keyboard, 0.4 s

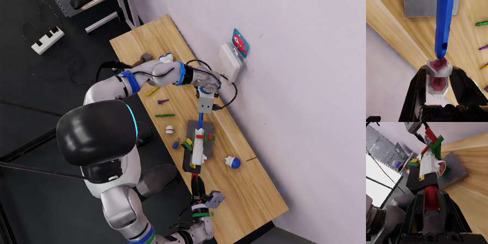R 50 956 60, -11 22 97, 72 69 -8, 19. L 80 959 370, -6 100 3, -99 -6 13, 32. Camera 1067, 0 96 27, 100 0 0

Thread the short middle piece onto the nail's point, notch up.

R> x19 L> a2 s9 x32
